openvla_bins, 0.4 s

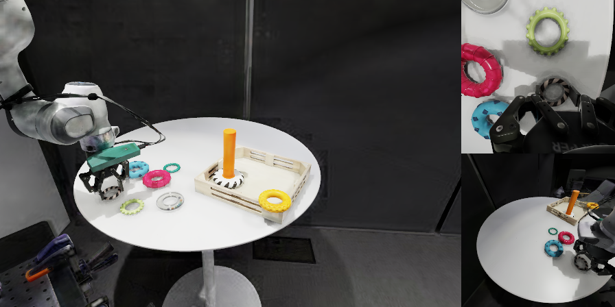R -376 124 821, 0 88 48, -71 34 -62, 59. Camera 520, 0 -88 -48

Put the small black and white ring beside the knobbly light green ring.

128 128 127 128 126 128 255
